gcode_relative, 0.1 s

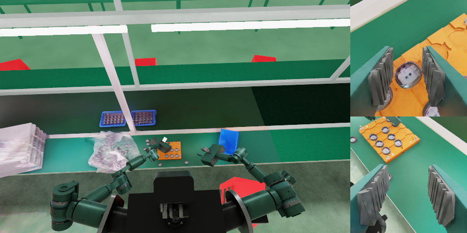R 416 -199 175, 49 54 -69, 74 -67 0, 39. L 570 41 41, 52 -38 -76, -59 -80 -1, 28. Camera -137 1 1440, 56 -2 -82, -5 -100 -1

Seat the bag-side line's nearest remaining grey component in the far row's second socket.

T1 G91 G1 X0.0 Y0.0 Z0.0 A0.0 B0.0 C0.0 S36.7
T2 G91 G1 X0.4 Y0.3 Z-0.9 A0.0 B0.0 C0.0 S0.0
